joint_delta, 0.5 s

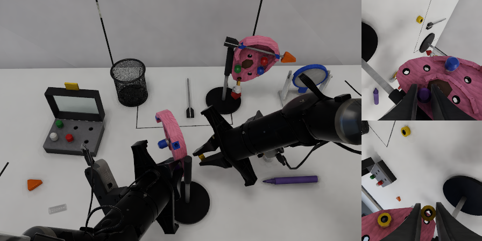R joints 23 108 -56 71 37 6, 325 -39 101, 16 68 -72, -60 -51 -62, 16. L joints -63 98 -34 -55 -43 -93, 280 18 134, 80 -39 -45, 57 29 76, 16. Camera 2 0 623, 62 0 -78, -1 -100 -1

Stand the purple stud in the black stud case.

R561474567547276323484 L500500500500500500484
